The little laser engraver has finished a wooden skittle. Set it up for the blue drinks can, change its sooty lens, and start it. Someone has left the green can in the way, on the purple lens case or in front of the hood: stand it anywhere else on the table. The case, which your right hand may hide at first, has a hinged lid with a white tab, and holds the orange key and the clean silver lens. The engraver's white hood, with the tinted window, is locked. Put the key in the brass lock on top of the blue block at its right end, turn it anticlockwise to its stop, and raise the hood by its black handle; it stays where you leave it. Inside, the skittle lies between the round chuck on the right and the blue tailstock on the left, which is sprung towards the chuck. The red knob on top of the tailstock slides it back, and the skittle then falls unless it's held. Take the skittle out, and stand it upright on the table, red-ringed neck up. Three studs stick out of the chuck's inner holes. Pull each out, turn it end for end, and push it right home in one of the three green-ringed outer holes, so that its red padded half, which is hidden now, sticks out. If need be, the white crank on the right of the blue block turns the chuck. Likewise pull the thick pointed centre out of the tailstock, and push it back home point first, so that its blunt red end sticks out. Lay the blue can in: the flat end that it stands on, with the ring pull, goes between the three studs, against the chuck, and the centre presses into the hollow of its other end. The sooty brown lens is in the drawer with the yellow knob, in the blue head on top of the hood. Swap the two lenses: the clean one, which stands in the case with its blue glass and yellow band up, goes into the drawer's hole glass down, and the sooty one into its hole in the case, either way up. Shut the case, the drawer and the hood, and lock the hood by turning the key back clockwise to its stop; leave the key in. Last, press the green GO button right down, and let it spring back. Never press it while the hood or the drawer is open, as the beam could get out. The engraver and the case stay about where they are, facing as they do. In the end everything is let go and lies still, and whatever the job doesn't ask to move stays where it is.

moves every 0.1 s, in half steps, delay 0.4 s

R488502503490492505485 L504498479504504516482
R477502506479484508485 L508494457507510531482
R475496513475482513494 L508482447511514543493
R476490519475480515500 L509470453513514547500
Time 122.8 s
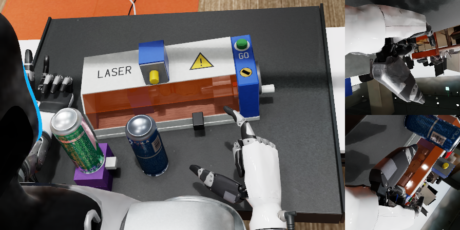C554 R493660346428507570555444562095e510638279 L411659400504440580509421439098e417636314

R476496517475478515500 L515472452513516545500
R471504511474478517500 L517476448513516545500
R471508509474478517500 L516478446513516545500
R471510511471476515500 L516480446513516545500
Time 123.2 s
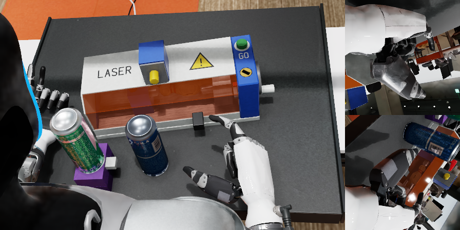C554 R488662346420513559549458576082e511638275 L411660390521440577521426436082e419641305

R473508511473476515500 L514480446513514545500
R471508511474476517500 L514482444513514545500
R471510511474476517500 L512482442513514545500
R473510511473476515500 L512484442513514545500
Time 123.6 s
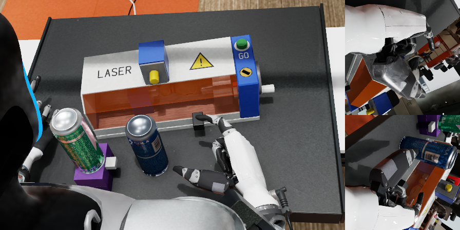C554 R482665348412515544540476588082e513637275 L413658380544445571534437430082e418643295

R487508507483486510500 L510484443513514545500
R496502504492494505500 L508484441513514545500
R502496504 L508484441511512547500
R501492506 L508486441511512547500
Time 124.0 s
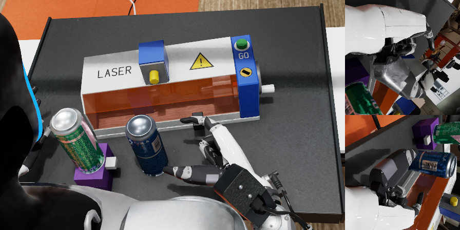C554 R477667349405513528527495596082e514636278 L416656370563455563542451423082e417644286

R503492508 L506484441511512547500
R503492508 L506486441513512545500
R503494506 L506486439513512545500
R500494504 L504488439511512545500
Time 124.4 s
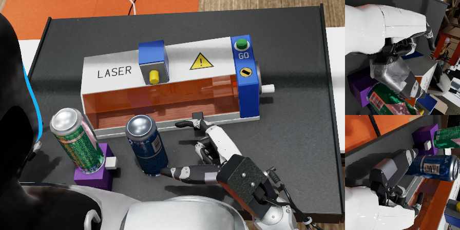C554 R476669349404512525525500597082e514636280 L418655360578471555546468417082e415643277

R500494502 L506488443511512543500
R500496502 L507490453510510539500
R500496502 L506492463508508533500
L510494477504504522500
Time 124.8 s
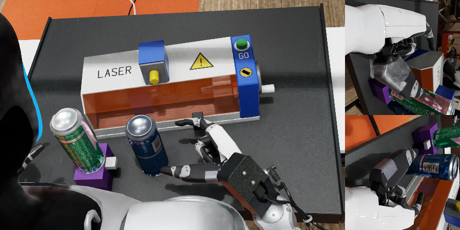C554 R476669349404512524525500597082e515636280 L419653349588489547545485412082e414640270

L513498489503502514500
L512500495503500508500
L510502495501498508500
L510500495501498506500
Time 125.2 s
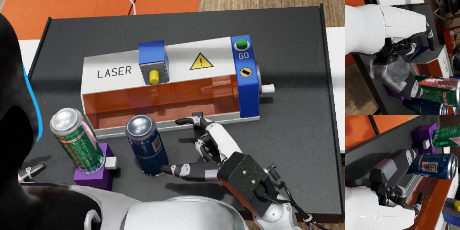C554 R476668349404512525525499597082e515636280 L422652343591505540540498409082e414638265

L510502495501498506500
Re502500500 L502502496e499494488
L502502496
L499500494
